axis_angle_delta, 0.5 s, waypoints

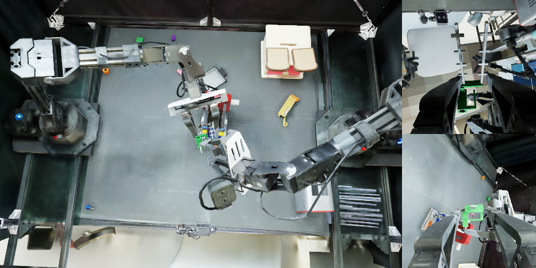R -129 -4 322, 32 74 -59, 63 30 72, 39. L -78 -5 262, -79 -31 -52, 27 -95 16, 34. Camera -277 1 1035, 26 2 -97, 4 -100 -1

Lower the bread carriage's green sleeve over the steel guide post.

right position: 0.5 1.1 -0.9; rotation: -1.00 -0.03 -0.01 0.5; gripper: 3.9
left position: 0.0 0.0 0.0; rotation: 0.83 0.53 -0.17 0.1; gripper: 0.0
